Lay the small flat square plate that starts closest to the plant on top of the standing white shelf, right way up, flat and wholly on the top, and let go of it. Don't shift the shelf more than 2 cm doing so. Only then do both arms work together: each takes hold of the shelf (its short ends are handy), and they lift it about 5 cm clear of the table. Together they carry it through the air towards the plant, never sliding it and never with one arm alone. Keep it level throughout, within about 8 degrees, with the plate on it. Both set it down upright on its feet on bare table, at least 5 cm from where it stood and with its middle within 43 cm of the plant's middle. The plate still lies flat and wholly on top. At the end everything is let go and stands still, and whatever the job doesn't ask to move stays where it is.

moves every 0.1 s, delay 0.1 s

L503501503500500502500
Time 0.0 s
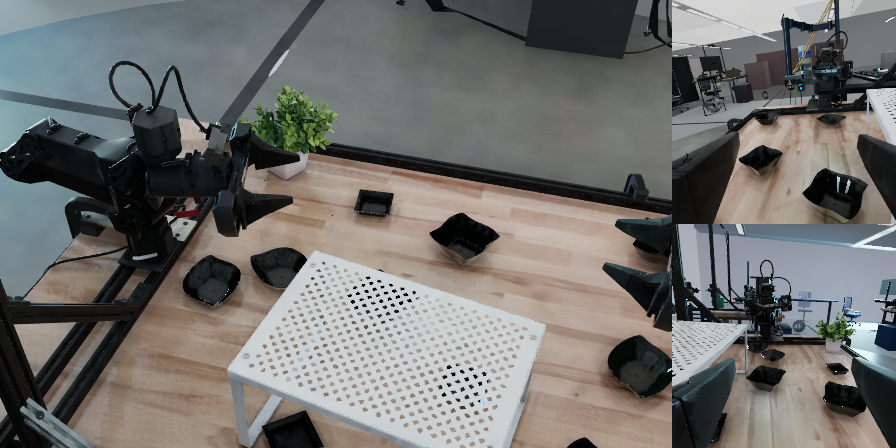C540 R585664432409492540541493591080 L485667469600497492492514401080

L505501506500500504500
L512503513500500511500
L518507518501501516500
L523511527501501521500
L527516531501502526500
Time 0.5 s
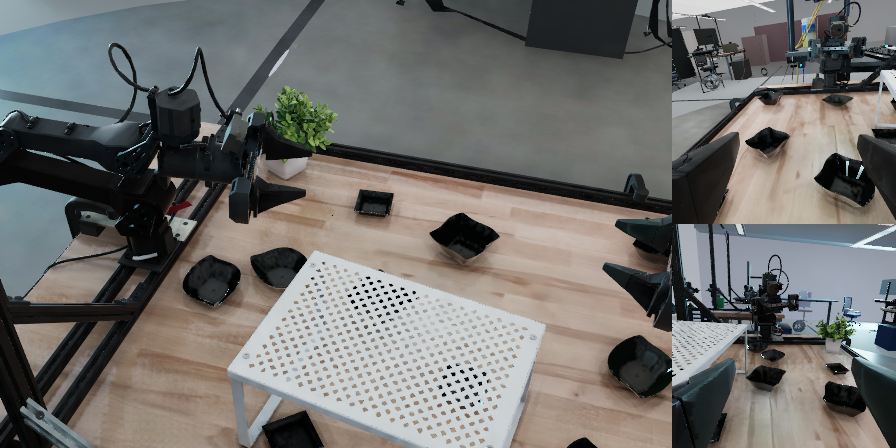C540 R585664432409492540541493591080 L492670477598519492490513401080

L529520537501501529500
L530524538501501531500
L529528541501500533500
L528529542501501534500
L525532543501501534500
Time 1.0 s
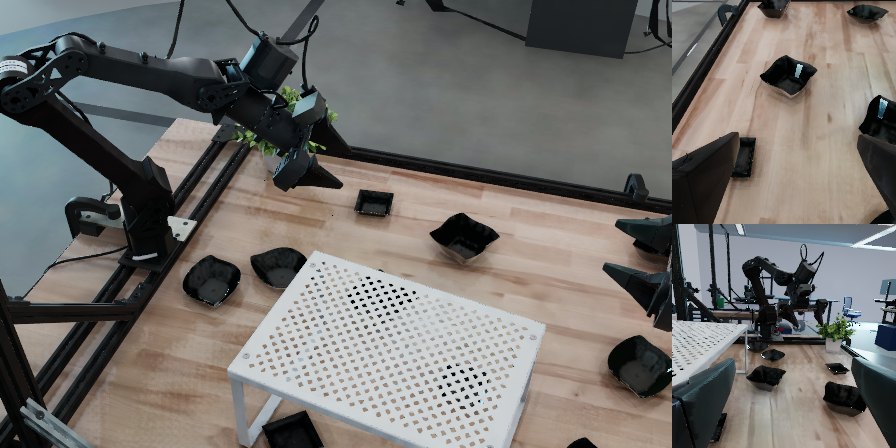C540 R585664432409492540541493591080 L506682497572569492483507402080

L522534544502501534500
L515533541502500531500
L510532537502500529500
L503524526501500521500
L500515516500501513500
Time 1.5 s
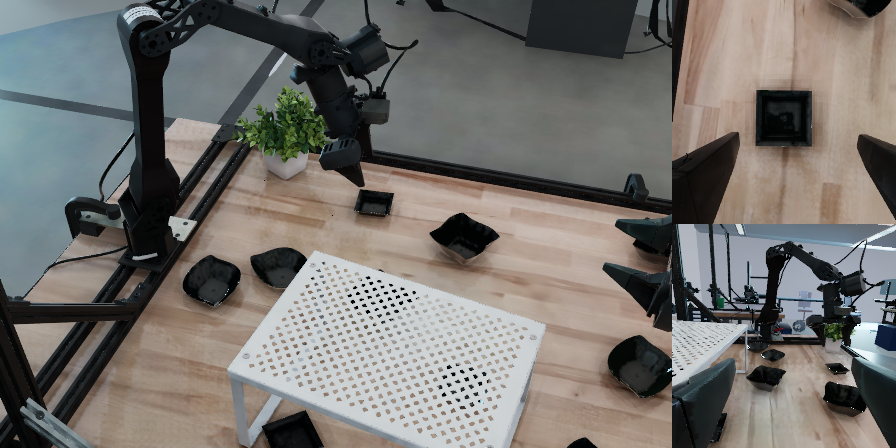C540 R585664432409492540541493591080 L512697515529596495479501402080

L499506507500500506500
L500503502
hold
hold
hold
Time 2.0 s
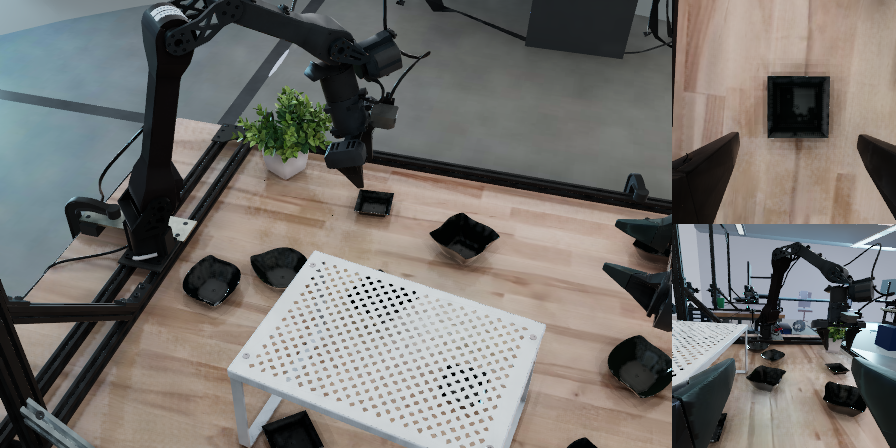C540 R585664432409492540541493591080 L512699517524597495478500402080

hold
L507508498
L514516495
L518525493
L519530493
L514527495
L508522497
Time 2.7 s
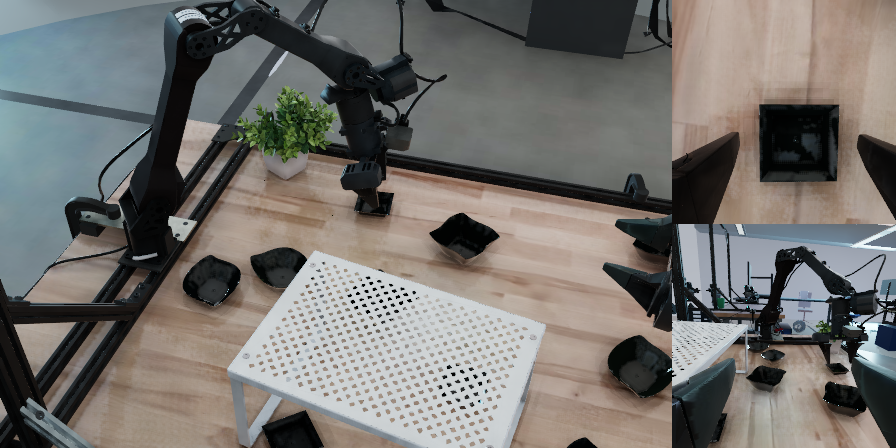C540 R585664432409492540541493591080 L520710513524597495478500402080

L503514499
L502509499
L501504499
L499502500
hold
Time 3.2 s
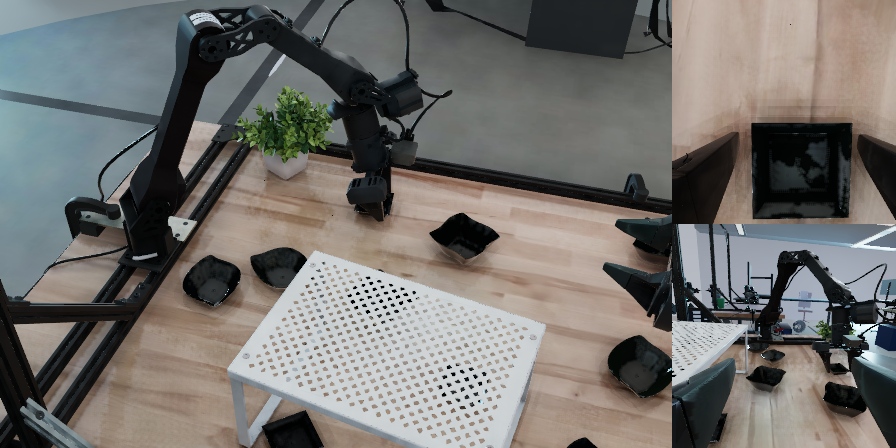C540 R585664432409492540541493591080 L521714513524597495478500402080

hold
L500501499500500500468
L500502499500500500468
L500500500500500500479
L500500500500500500488
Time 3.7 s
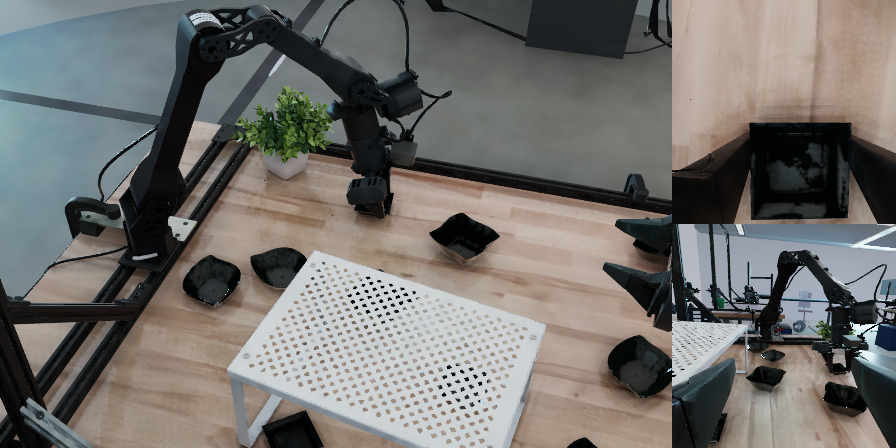C540 R585664432409492540541493591080 L521714513524597495479500402061

L499501500500500500488
L499501500500500500488
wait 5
L500495499
L500491499
L500476494
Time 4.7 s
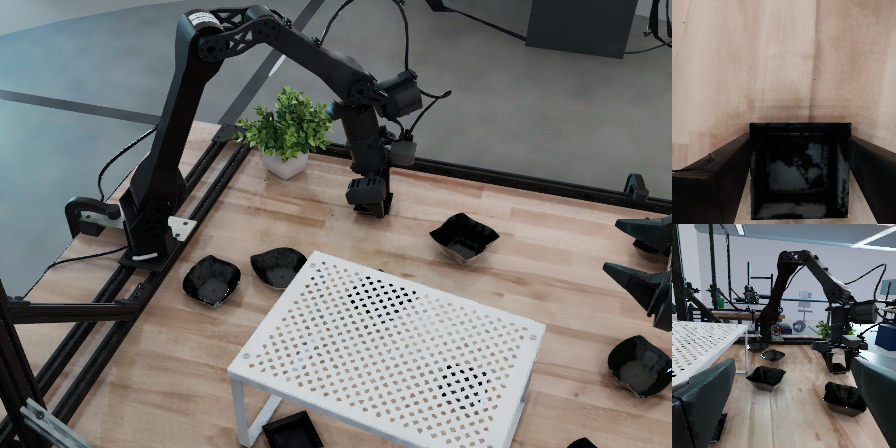C540 R585664432409492540541493591080 L520713513523597495479500402061

L499464489
L496455475500503499490
L493454464500505499490
L491456454500506500490
L490459449500506500490
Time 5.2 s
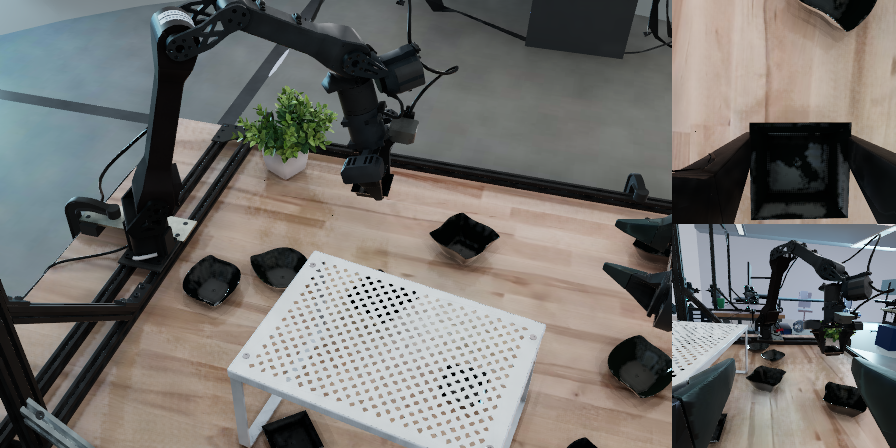C540 R585664432409492540541493591080 L518693500524597493473500404061

L489463445500507500490
L489466443500507500490
L489469442500507500490
L488472441500507500490
L488475439500507499490
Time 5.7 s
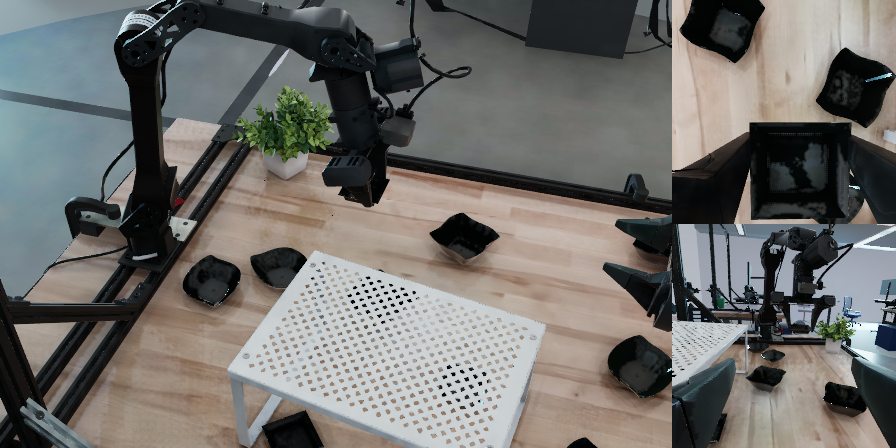C540 R585664432409492540541493591080 L511676472522597491461501408061

L487476438500507499490
L487480438500506500490
L487482437500506500490
L488488437500506500490
L488491436500507499490
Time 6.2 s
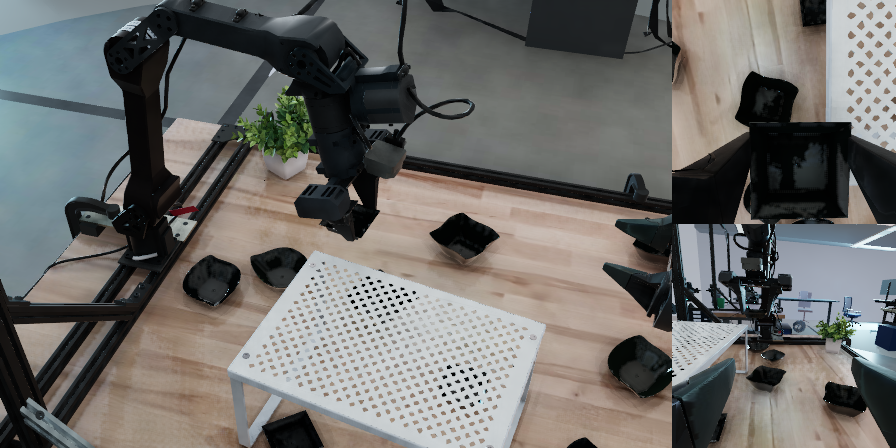C540 R585664432409492540541493591080 L504667440522597490451502413061

L488500441500505500490
L489505446500504500490
L493512461
L495516472
L498516485
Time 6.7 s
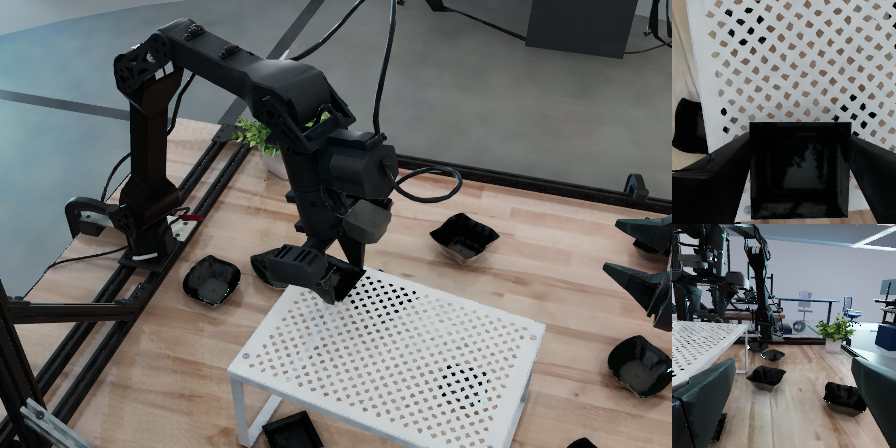C540 R585664432409492540541493591080 L499671418521597490445503416061

L499515493
L500509498
L500505499
hold
hold
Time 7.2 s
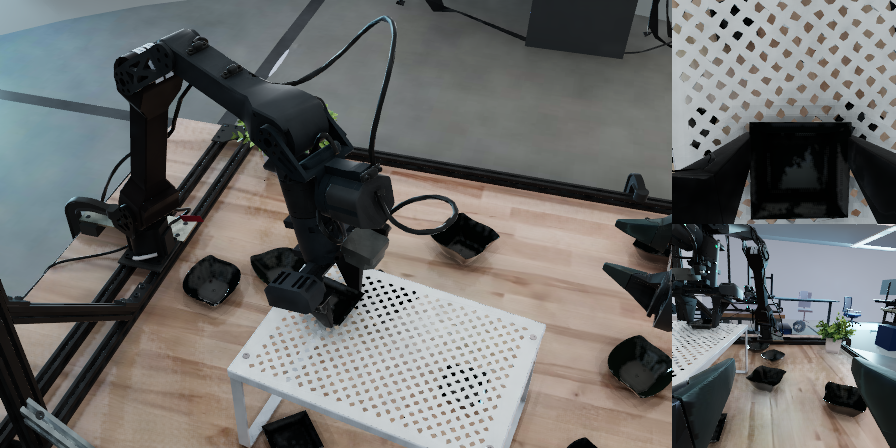C540 R585664432409492540541493591080 L498675416521597490446503416061

hold
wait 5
R498501497502500499500 L500500500500500500520
R497501495504499498500 L500499501500500500520
R493503490508499495500 L499495501500500499515
R490503485511498493500 L498491501
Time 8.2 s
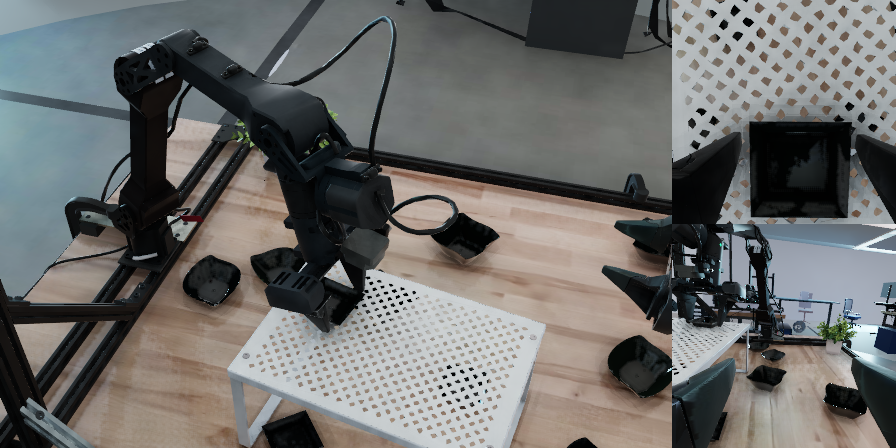C540 R583664429408494538539487591080 L498675416522597490446503416079

R487504479516497491500 L493482503503504495500
R485505477519497489500 L489475505506508491500
R483504473520497488500 L484475507510514483500
R482504473520497488500 L481478508512518479500
R482504473520496489500 L477483508513519477500
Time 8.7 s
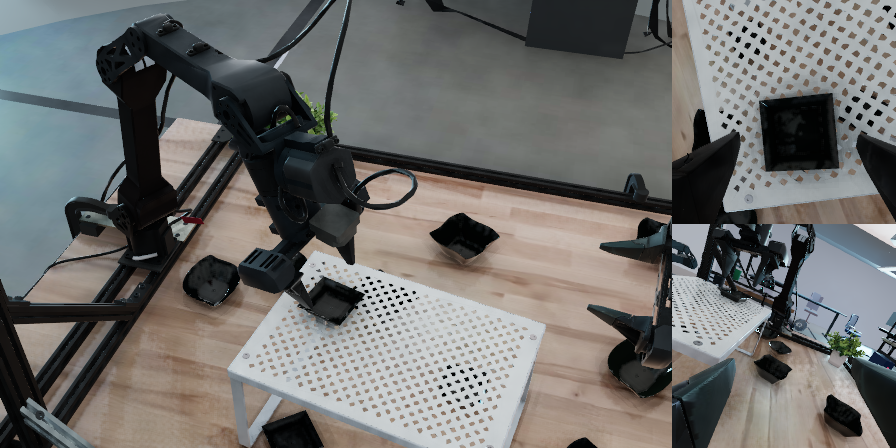C540 R575667417405501532528452584080 L493665419541591494434525429079

R482505473521496488500 L474486508514519477500
R482505472521496488500 L472492508514519476500
R482505472521497488500 L472496508514519476500
R482505472521496488500 L472502507514519476500
R482505473520496488500 L472505506514519477500
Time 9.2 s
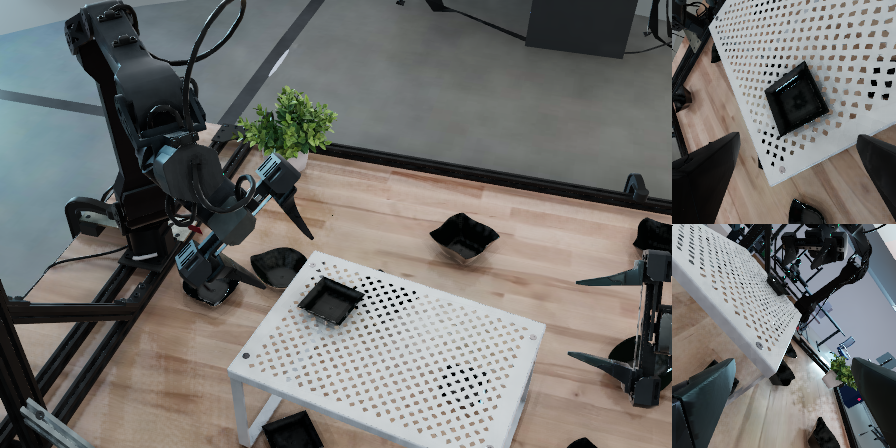C540 R565671403405513527506421561080 L480662424573568492434566463079

R482506473520496487500 L476512505514520477500
R482505473521497487500 L480517504513519477500
R483505473521497488500 L486521503513518478500
R483505474520496489500 L490523501512517479500
R485504478516497490500 L496522500511515482500
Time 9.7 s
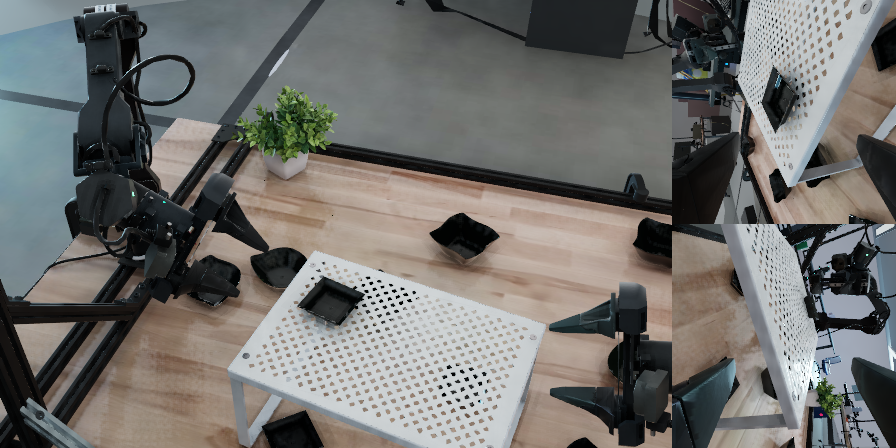C540 R556675389407526527482406530080 L472670426589539475460591499079

R487503481514497491500 L500519499510513484500
R492502487510498494500 L501512499506508489500
R495501491506499497500 L501508499503505494500
R498501496503500499500 L500503499501503498500
hold
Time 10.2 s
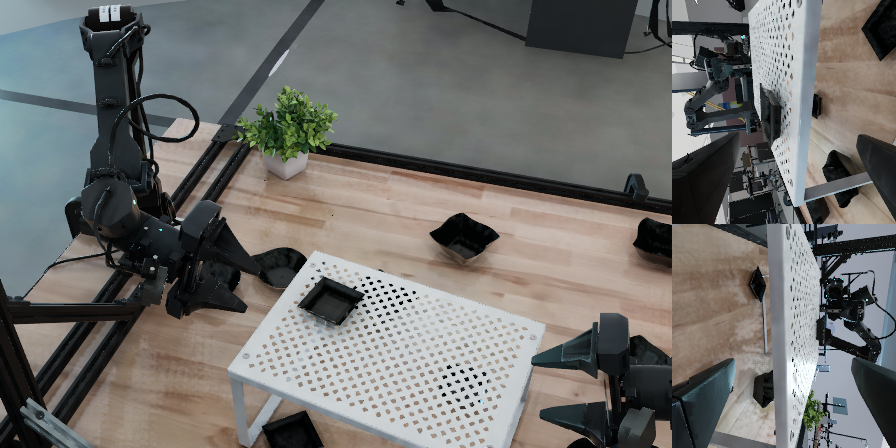C540 R552676384409531528472405515080 L472676426590527465476596513079

hold
hold
hold
hold
R497502500500500500462 L504503497500500500463
R494503500501499501462 L509504494499501499463
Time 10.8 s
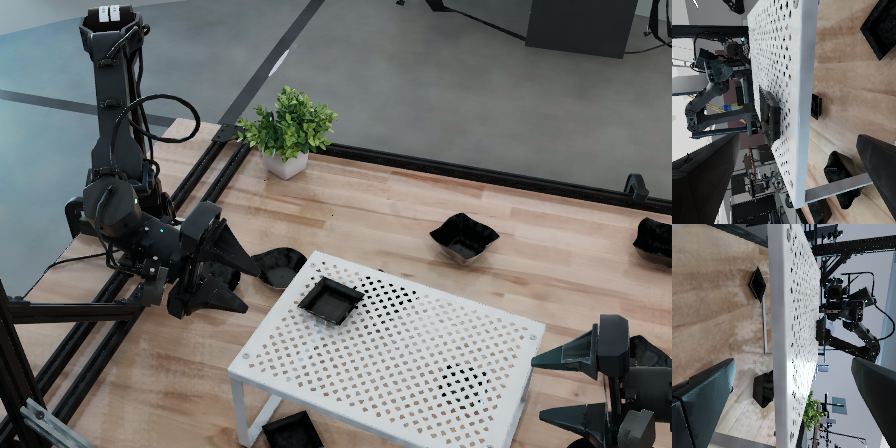C540 R552677384409531529472405514068 L472677426590527465476596513068

R488506501501499501475 L517507490498501499475
R485508501501499501494 L521510487499502499494
R483508504 L521509489
R483506505 L518507491
R487503503 L512504494
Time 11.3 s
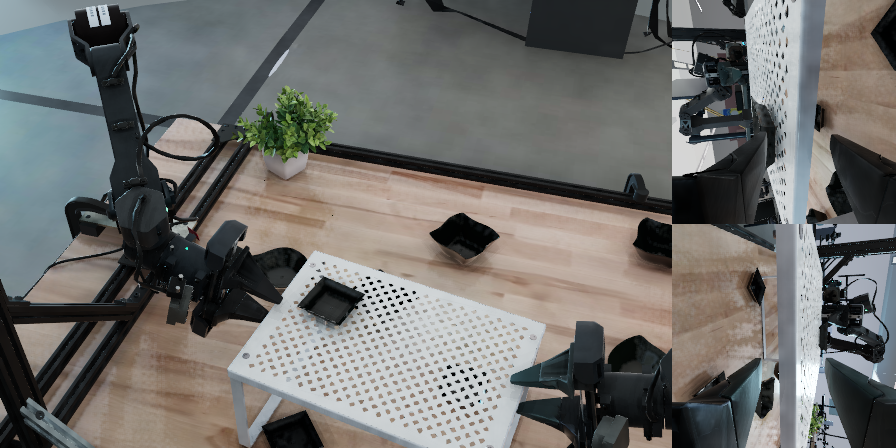C540 R545680385409529528473405513043 L481681421589526463477596512043

R492502502 L508502496
R496500501 L504501499
hold
hold
hold
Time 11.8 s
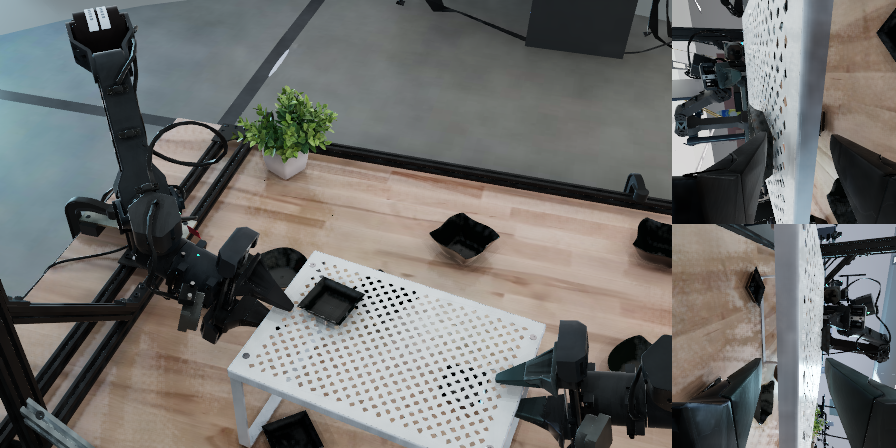C540 R543681386409529528473405513043 L483682420589526462477597512043

hold
R500499500500500500460 L500499500500500500460
R500499500500500500460 L500499500500500500460
R500500500500500500471 L501499500500500500471
R500500499500500500484 L500501500500500500484
R500500500500500500484 L500500500500500500484
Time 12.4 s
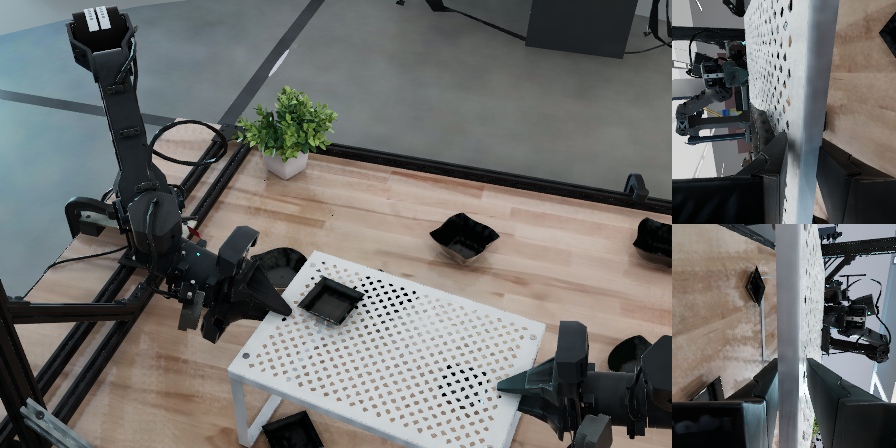C540 R543681386409530528473405513018 L483681420589526462477597511017

R499499500499500500484 L500500500500500500484
hold
hold
hold
hold
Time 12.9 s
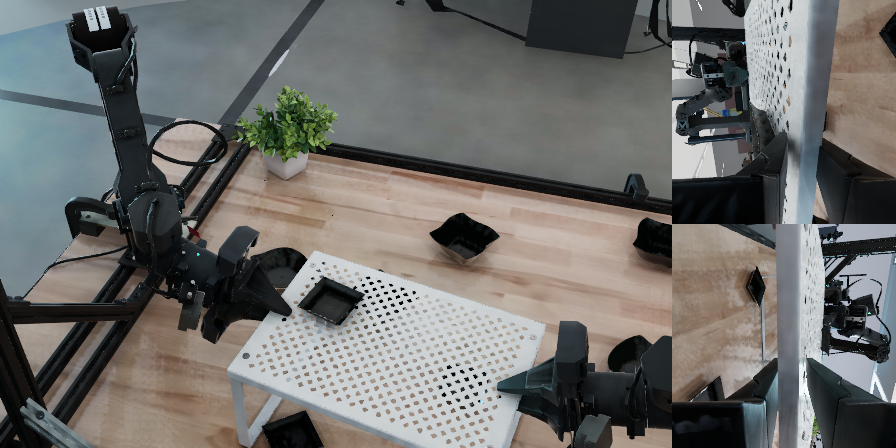C540 R543681386409530528473405512018 L483681420589526462477597511017

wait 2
R500497500 L500497500
R500493500 L500494500
R501485501 L500483500
R501477500 L500475501
R504472509 L504470509
R507471517 L507469517
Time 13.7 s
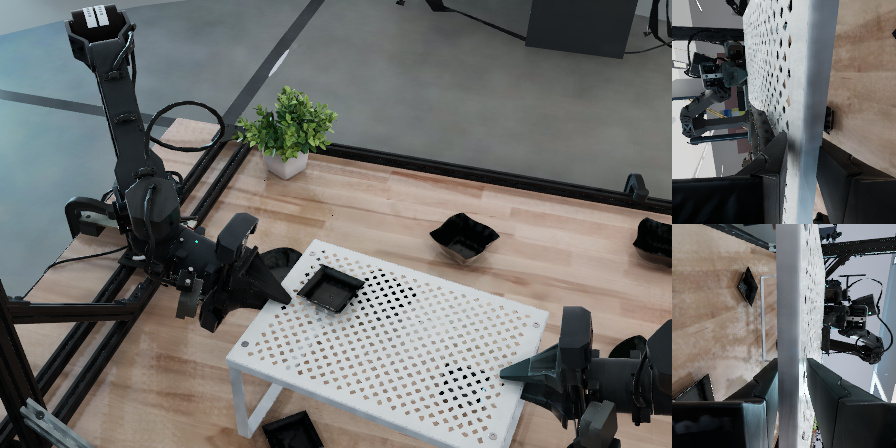C540 R543672387409530528473405513018 L484673421589526462476596511017

R513480530 L513478530
R516490539 L517488539
R519498545 L519496544
R519500545 L519499545
R519502545 L519499545
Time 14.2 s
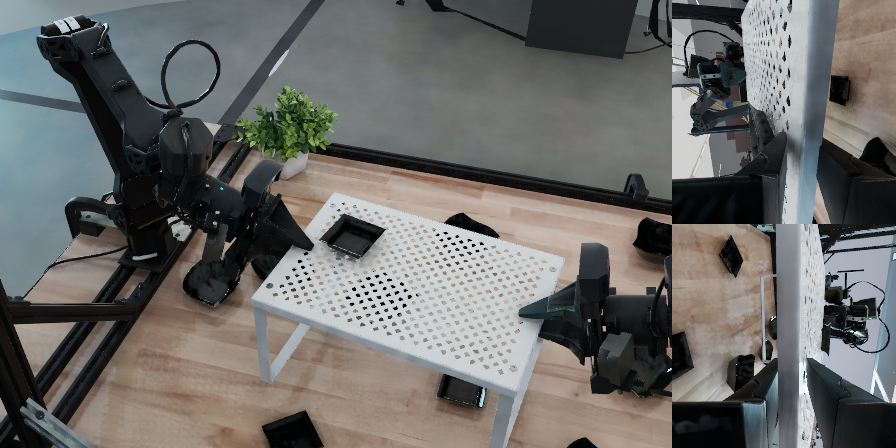C540 R552667405409530528473405514018 L492668439588527462475596511017

R519501546 L518499545
R520501545 L518499545
R520502545 L519498545
R520502545 L519499545
R519501545 L519498545
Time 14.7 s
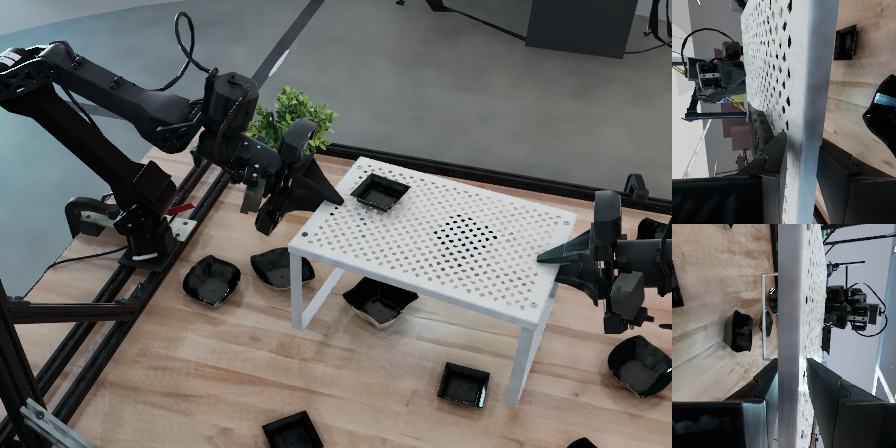C540 R563667428409530528473405516018 L503668462588528462473596508017

R519501544 L519498545
R520502544 L519498545
R519506542 L518501543
R518510541 L518504541
R513519529 L513515530
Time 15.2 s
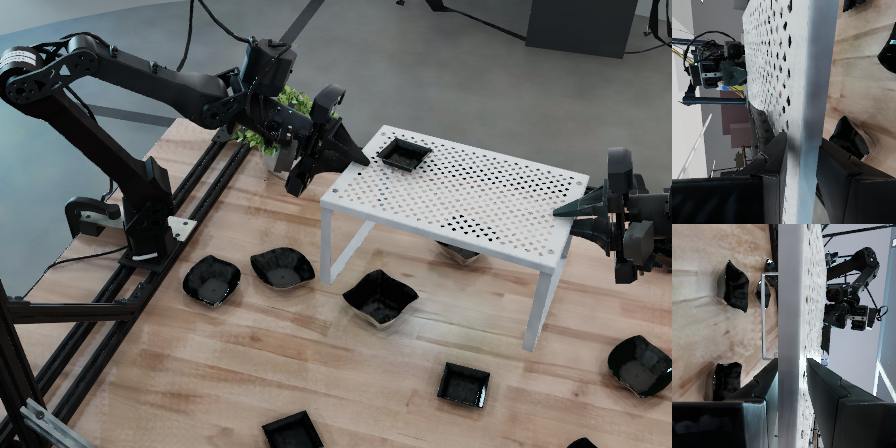C540 R573668450409530528474405517018 L513669483588527461473596506017

R509527519 L509523521
R504529507 L503525510
R502526503 L501522504
R501520500 L500517501
R501516499 L500513501
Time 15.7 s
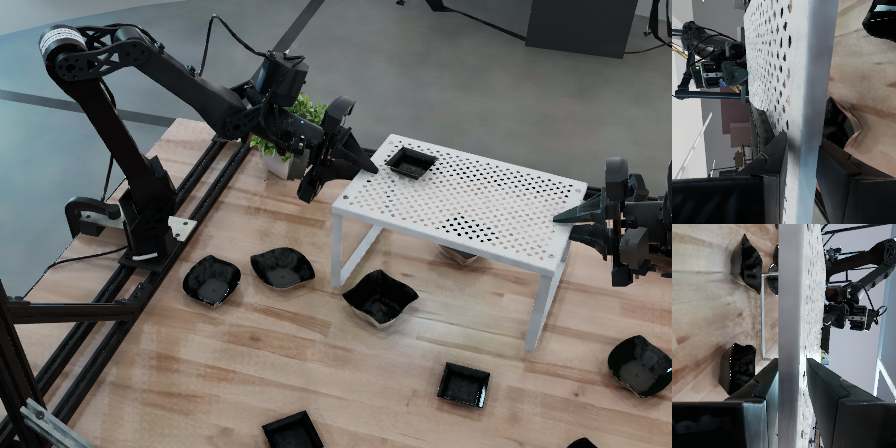C540 R575679455408529528475405517018 L515680488588526461474596506017

R500511499 L500507501
R501509499 L500506500
R501507498 L500504500
R501505499 L499503500
R501504500 L499502501
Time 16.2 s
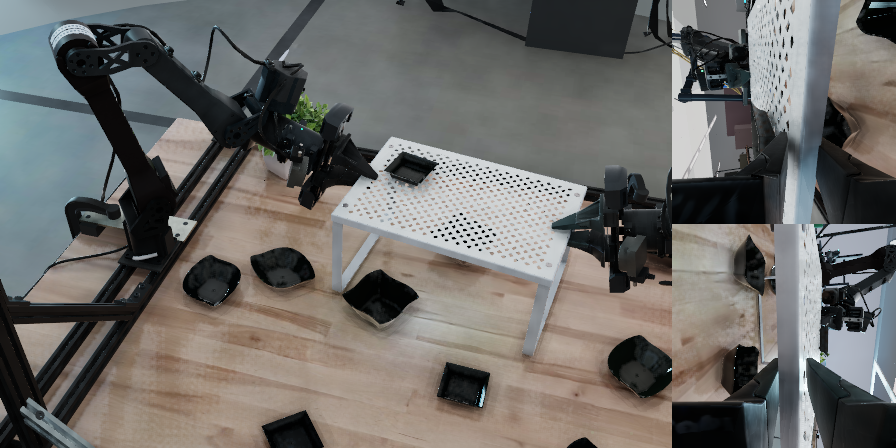C540 R575680454408528527476404515017 L515681488588525460476597507017

R501506500 L499502500
R501505499 L500502500
R501504499 L500502500
R501503500
hold
R501502500500500500539 L499501501500500501540
R501501500500500500539 L499500501500500501540
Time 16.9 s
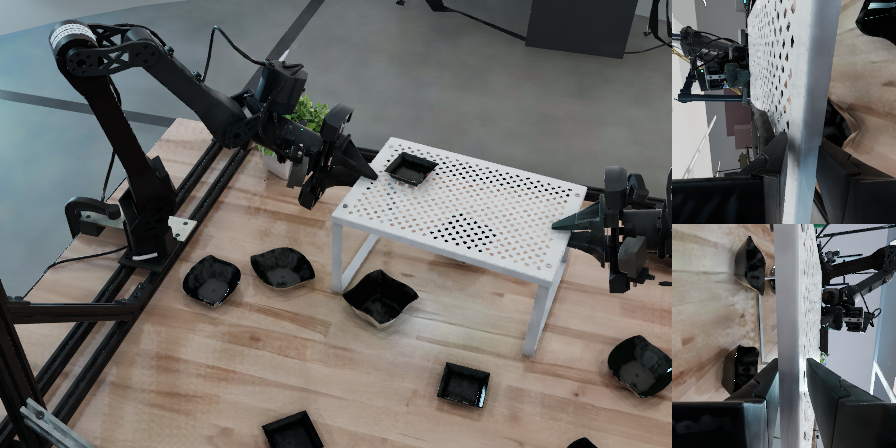C540 R575681454408529527475405516023 L515682488588526461475597506022

R503501499500500500532 L498497502500500499532
R504496499501500501512 L497496501501500498513
R514493496 L486495505
R524492493 L476493509
R523492493 L476493509
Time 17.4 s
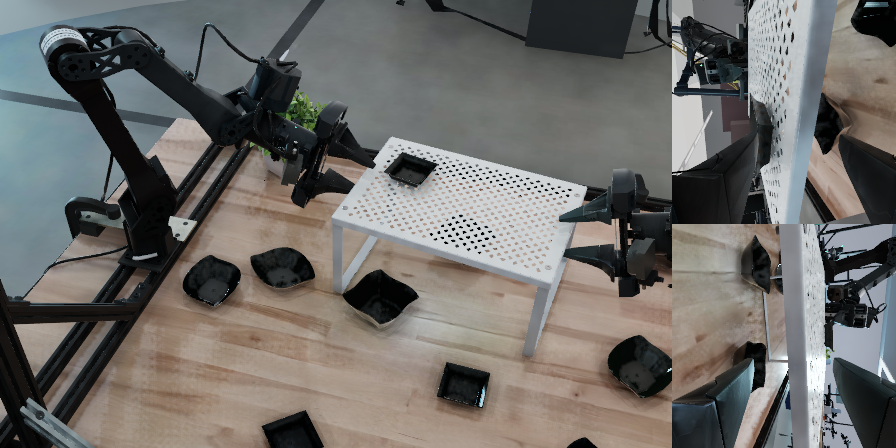C540 R581681453408530527475405518055 L510680491589526462474596505055

R519493494 L481494506
R509495496 L490497503
R503496499 L497499501
R499497500
R500498501
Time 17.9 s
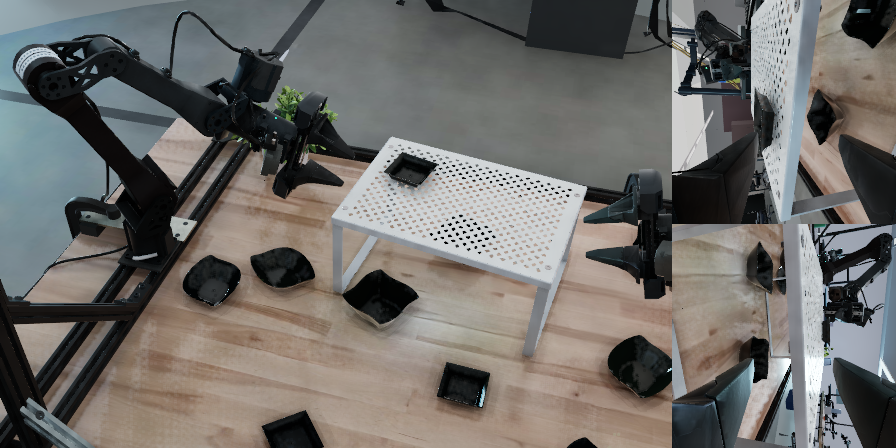C540 R586679451408529527475405518055 L505679493589526462475597505055

R499497500
R500498501
hold
hold
hold
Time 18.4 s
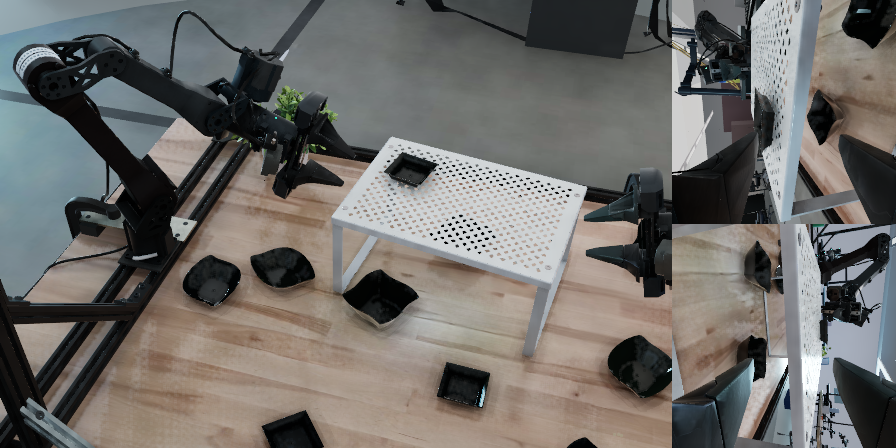C540 R585679451408529527475405517055 L505679493589526462474597505055

hold
hold
hold
hold
hold
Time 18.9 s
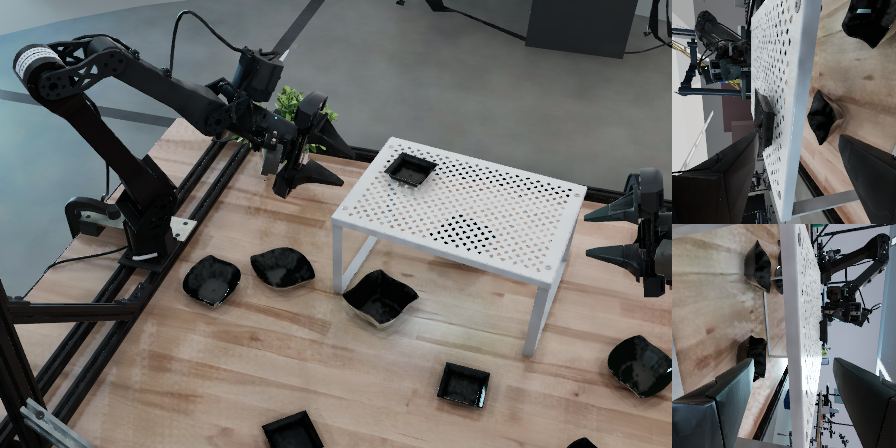C540 R585679451408529527475405517055 L505679493589526462474597505055

hold
hold
hold
hold
hold
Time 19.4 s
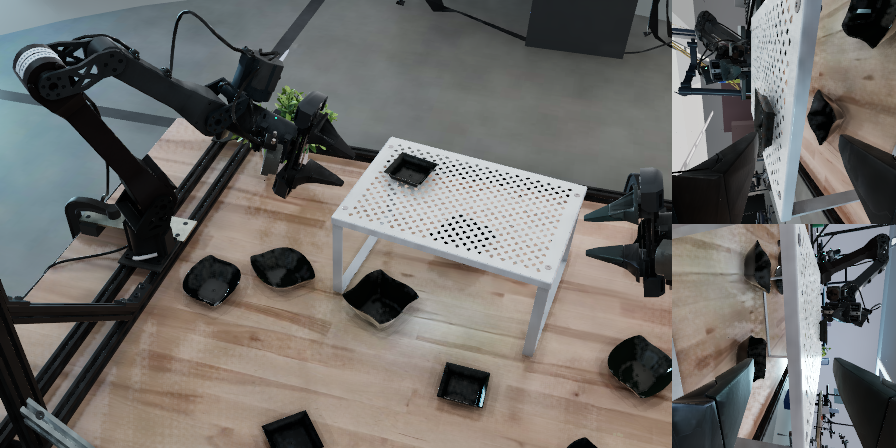C540 R585679451408529527475405517055 L505679493589526462474597505055

done
